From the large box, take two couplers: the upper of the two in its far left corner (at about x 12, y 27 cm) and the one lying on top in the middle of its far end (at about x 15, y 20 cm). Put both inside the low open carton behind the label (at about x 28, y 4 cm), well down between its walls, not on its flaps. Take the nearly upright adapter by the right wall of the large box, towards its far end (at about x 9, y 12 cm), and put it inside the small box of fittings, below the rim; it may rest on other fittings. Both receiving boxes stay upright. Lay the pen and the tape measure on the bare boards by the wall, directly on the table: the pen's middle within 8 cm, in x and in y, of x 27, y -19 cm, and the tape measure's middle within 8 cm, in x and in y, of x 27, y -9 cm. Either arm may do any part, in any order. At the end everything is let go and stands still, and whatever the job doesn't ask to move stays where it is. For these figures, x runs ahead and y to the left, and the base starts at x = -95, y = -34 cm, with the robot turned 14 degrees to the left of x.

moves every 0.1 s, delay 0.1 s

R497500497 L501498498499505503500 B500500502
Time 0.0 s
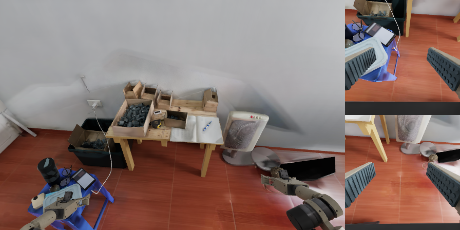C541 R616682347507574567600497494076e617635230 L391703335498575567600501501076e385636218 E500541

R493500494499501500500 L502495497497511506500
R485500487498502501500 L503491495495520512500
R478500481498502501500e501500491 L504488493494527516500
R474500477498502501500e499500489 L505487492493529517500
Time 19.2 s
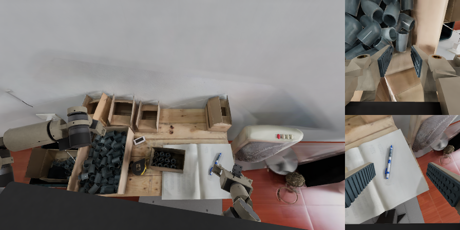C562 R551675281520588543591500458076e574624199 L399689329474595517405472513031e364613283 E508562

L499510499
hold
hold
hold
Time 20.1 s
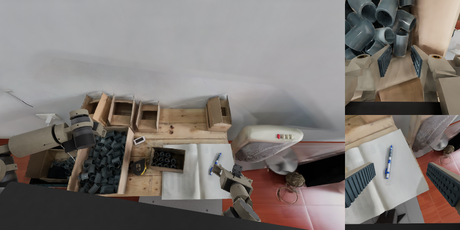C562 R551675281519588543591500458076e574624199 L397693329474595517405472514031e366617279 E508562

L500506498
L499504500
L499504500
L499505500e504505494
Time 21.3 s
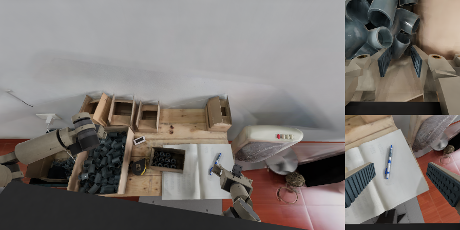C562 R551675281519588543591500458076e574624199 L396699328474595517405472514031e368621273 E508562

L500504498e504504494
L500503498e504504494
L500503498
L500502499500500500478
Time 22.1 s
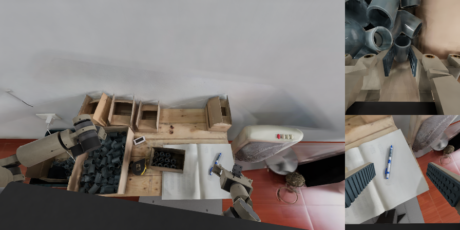C562 R551675281519588543591500458076e574624199 L396700328474595517405472514023e369622272 E508562

hold
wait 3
L500494500
L500488501
L500486502
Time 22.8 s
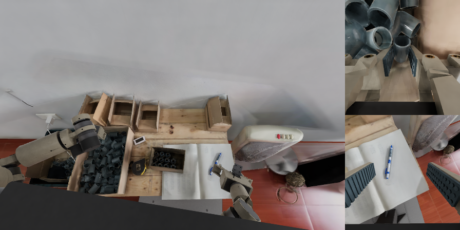C562 R551675281519588543591500458076e574624199 L396698328474595517405472514023e369622272 E508562

L500484501
L503477499
L506472497
L514465495
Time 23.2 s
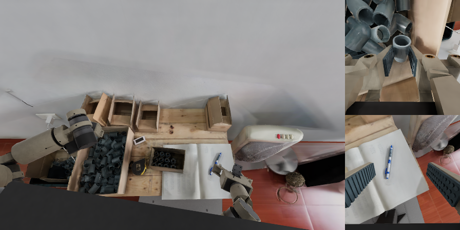C562 R551675281519588543591500458076e574624199 L397688327474595517405472514023e370621274 E508562

L520459494
L536472498503500495490
L549486500507499491490
L554493500508499491490e534513490
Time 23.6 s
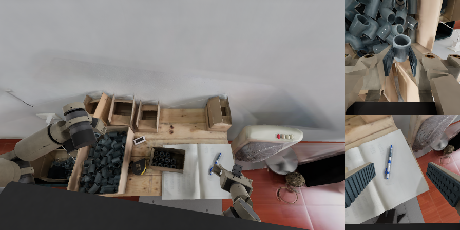C562 R551675281519588543591500458076e574624199 L412675326480596522403477512023e379623276 E508562

L558498500507499491490e539513487
L561500500507499491490
L559499500507499491490
L559499504508499490490
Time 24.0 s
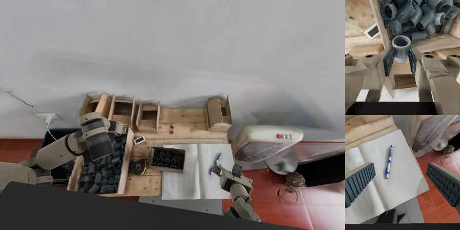C562 R551675281519588543591500458076e574624199 L438674326493594532401490508022e393626272 E508562

L557500509508498490490e536506481
L544503524505499494490e536500492
L536506537502499496490
L521505543
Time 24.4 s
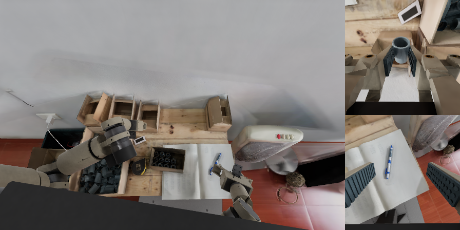C562 R551675281519588543591500458076e574624199 L459676336502592540400500506022e406626271 E508562

L510505545
L504503532
L502501519
L501501509
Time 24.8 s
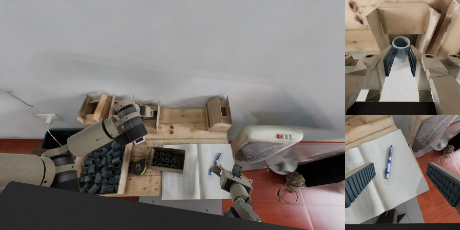C562 R551675281519588543591500458076e574624199 L462678350503591540400500505022e410621279 E508562

hold
hold
hold
L499510504
L498520508
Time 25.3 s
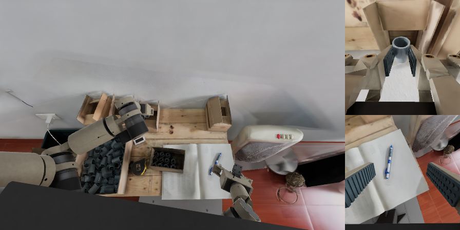C562 R551675281519588543591500458076e574624199 L462680351503591540400501506022e410620280 E508562

L497525506500500501490
L498527504
L499525503
L500524503
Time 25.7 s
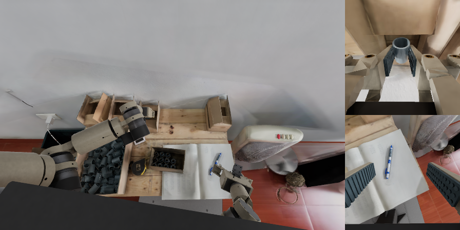C562 R551675281519588543591500458076e574624199 L461691354502591541400500506022e410620280 E508562

L500516505
L500509507
L500507508
L500506509
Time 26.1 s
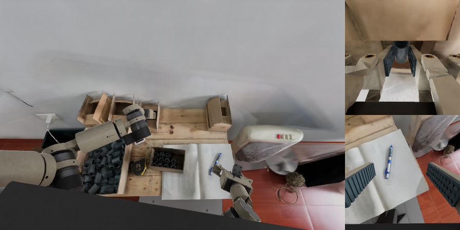C562 R551675281520588543591500458076e574624199 L461697357502591540400500506022e412618282 E508562

L500506509
L501506509
L501505509
L501505508
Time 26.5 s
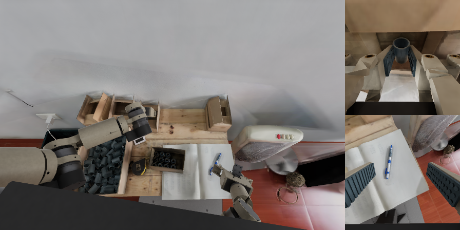C562 R551675281520588543591500458076e574624199 L462699360502591540400500506022e414616284 E508562

L500503504501499500514
L500500501501499500508
L500500500500500500505e498498504
Le497498504
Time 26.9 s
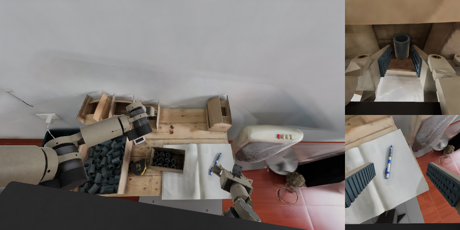C562 R551675281520588543591500458076e574624199 L462700361502591541400500505030e414615285 E508562

hold
hold
hold
hold
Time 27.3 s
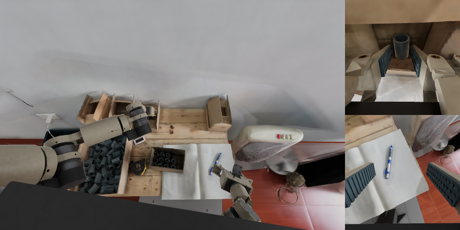C562 R551675281520588543591500458076e574624199 L462700361502591541400500505030e414615286 E508562

hold
hold
L500491496
L500483493
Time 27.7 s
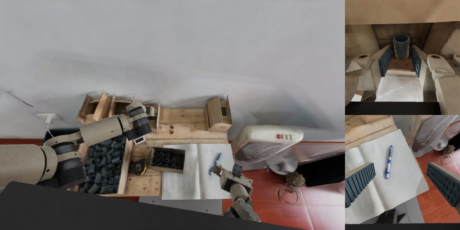C562 R551675281520588543591500458076e574624199 L462698361502591541400500505030e413615285 E508562

L500478490
L500474488
L500469485
L501465484
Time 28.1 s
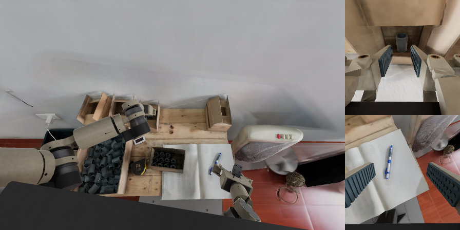C562 R551675281520588543591500458076e574624199 L461686356502591541400499505030e410618282 E508562

L500467477
L499471470
L494484457
L490495448e495523459
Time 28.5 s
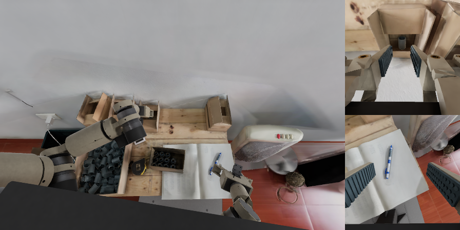C562 R551675281520588543591500458076e574624199 L460674342502591541400499505030e408623276 E508562

L481500454497500500500e494520460
L473502463495499501500
L458501481493498502507
L447501494490497502507
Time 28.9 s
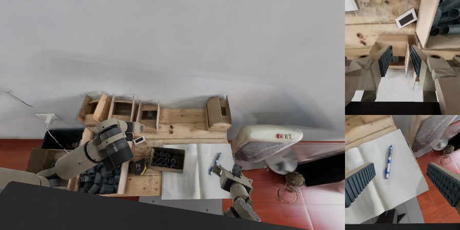C562 R551675281519588543591500458076e574624199 L447674327499594535400498504031e402628266 E508562

L444500501489496502511e479498507
L443500504489497503507e479496510
L454507505491497503508
L464515505493497502505
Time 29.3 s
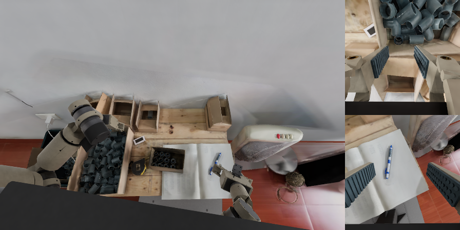C562 R551675281519588543591500458076e574624199 L423676328494598519400494499043e393628268 E508562

L478522505497499501500
L488527505
L493523502
L497516501
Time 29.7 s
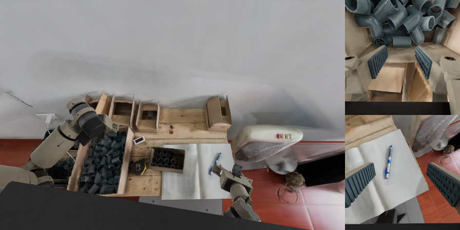C562 R551675281519588543591500458076e574624199 L417686330493598516400493498045e388628267 E508562

L499508501
hold
hold
hold
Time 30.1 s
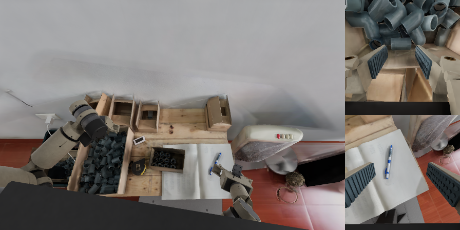C562 R551675281520588543591500458076e574624199 L417688330493598516400493498046e387628267 E508562

L500504500
L500508500
L500505500
L500505500
L500508501
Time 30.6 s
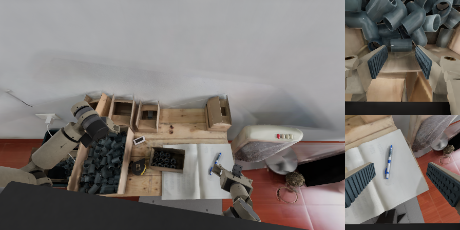C562 R551675281520588543591500458076e574624199 L417691330493598516400493498046e387628266 E508562

L500507500
L500505500
L500506500
L500505500
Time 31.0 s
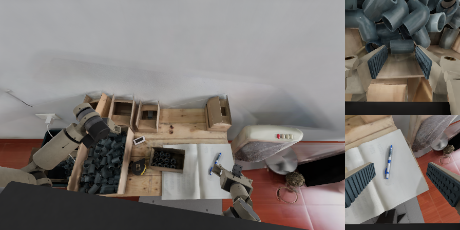C562 R551675281520588543591500458076e574624199 L417694330493598516400493499046e387628266 E508562

L500504500
L500503500
L501503500
L501503500
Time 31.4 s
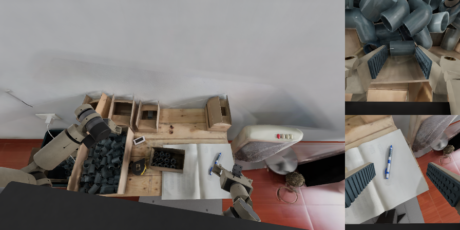C562 R551675281520588543591500458076e574624199 L417695331493598516400493498046e387628266 E508562

L501502500
L502502500
L502502499
L500500500
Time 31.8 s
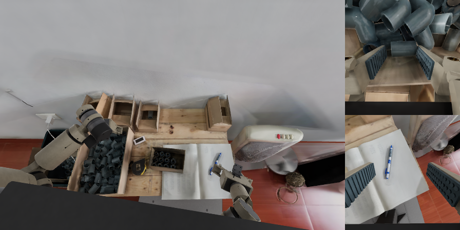C562 R551675281519588543591500458076e574624199 L417696331493598516400493498049e387628266 E508562

hold
hold
hold
L501501500500500500474
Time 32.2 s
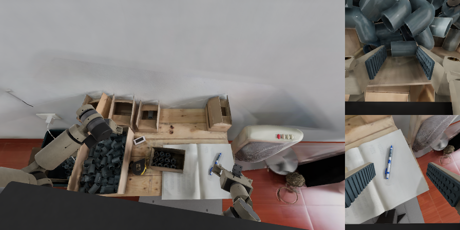C562 R551675281520588543591500458076e574624199 L418696331493598516400493498049e387628266 E508562

L501501500500500500474
L501500499500500500481
L500500500
L500500500500500500504 B500500500
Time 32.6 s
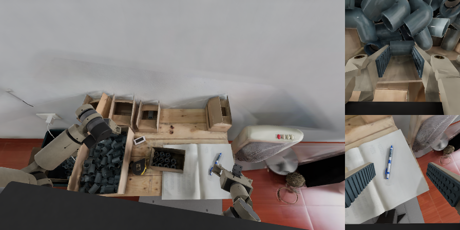C562 R551675281520588543591500458076e574624199 L418694331493598516400493498026e388628266 E508562

L500504500500500500510
L501496498500500500508
L500497498
hold
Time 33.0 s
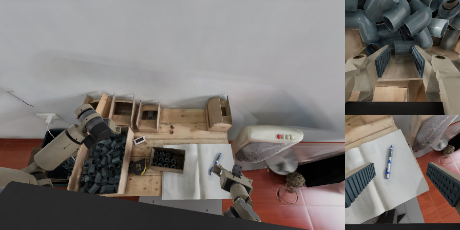C562 R551675281520588543591500458076e574624199 L418693330493598517400493498035e388628266 E508562

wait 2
L502499500
L504500500
L504501500
L503501500
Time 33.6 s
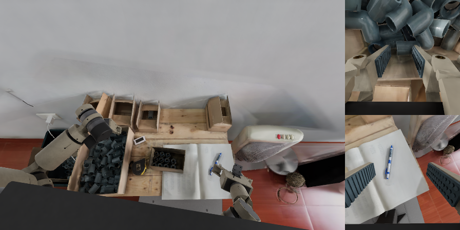C562 R551675281520588543591500458076e574624199 L419694330493598516400493498035e388628266 E508562

L502501501
L501502501
L500502500
L500502499
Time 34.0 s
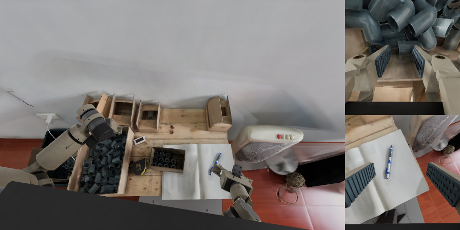C562 R551675281520588543591500458076e574624199 L419694330493598517400493498035e389628266 E508562

L501502500
L502502500
L503501500
L503500500
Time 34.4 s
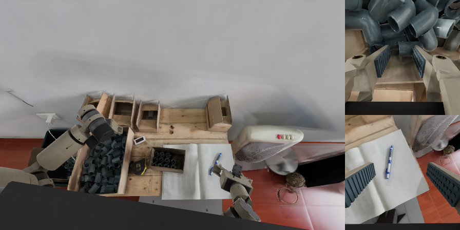C562 R551675281519588543591500458076e574624199 L420695330493598517400493498037e389628266 E508562

L503500500
L503500500
L502500500
L502500499
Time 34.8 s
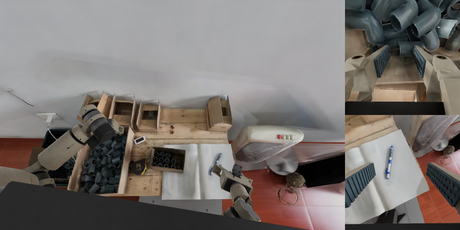C562 R551675281520588543591500458076e574624199 L421695330493598517400493498037e390628266 E508562

L503500499
L503500500
hold
L502500500
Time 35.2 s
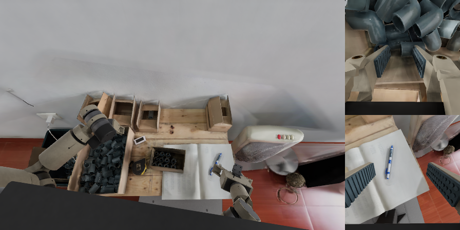C562 R551675281520588543591500458076e574624199 L422695330493598517400493498037e390628266 E508562

L502501500
L503501500
L503501500
L502500500
